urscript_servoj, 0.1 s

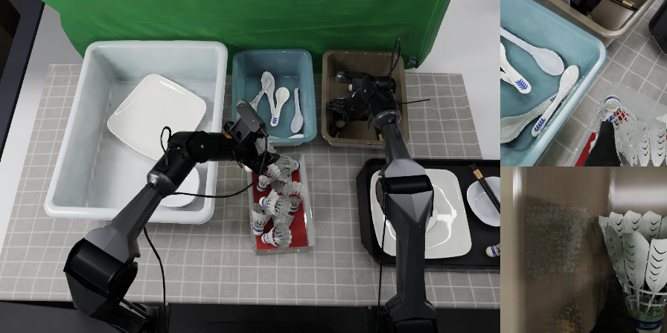R joints 4 143 -132 10 70 4, 549 -216 35, 22 18 -96, 0 -98 -18, 44. L joints -30 98 -84 -35 46 43, 365 1 214, 32 -64 -70, -83 -55 11, 61. Camera -16 -5 1016, 38 5 -92, 2 -100 -4
servoj([0.0678, 2.4950, -2.3037, 0.1779, 1.2160, 0.0635]) # right
rq_move(142) # right
servoj([-0.5193, 1.7033, -1.4730, -0.6064, 0.7973, 0.7448]) # left
rq_move(100) # left

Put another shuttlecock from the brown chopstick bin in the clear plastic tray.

servoj([0.0730, 2.5020, -2.3107, 0.1772, 1.2202, 0.0548]) # right
servoj([-0.5988, 1.7973, -1.4515, -0.7047, 0.7807, 0.7977]) # left
rq_move(106) # left
